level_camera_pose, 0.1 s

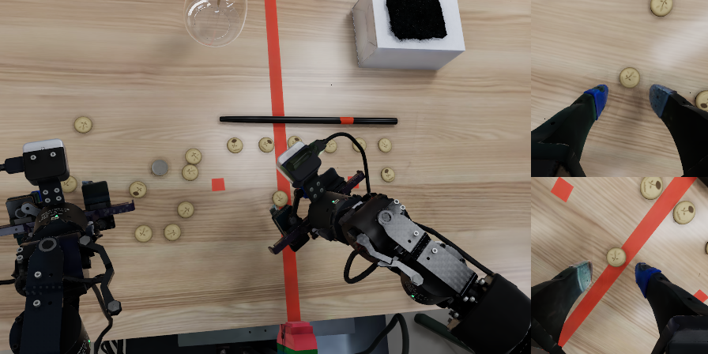R 190 674 121, -26 92 31, 76 0 65, 44. L -117 679 122, -13 84 53, 97 1 23, 45. Camera 701, 22 95 22, 97 -23 0
R548669280474592531576500565044 L471670280487584553597501523045

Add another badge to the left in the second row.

R547672281474592530576500564045 L471672282487584553597500523046
